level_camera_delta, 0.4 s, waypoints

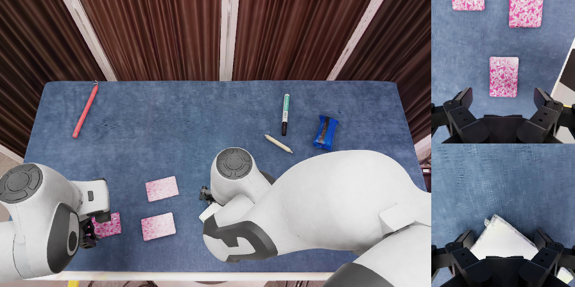R 34 877 200, -1 100 -1, 99 1 -16, 85. L -301 792 139, 0 100 0, 25 0 -97, 84. Camera 884, 1 91 40, 100 -1 0

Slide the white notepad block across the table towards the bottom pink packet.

R510494489500504499500 L500500500500500500501
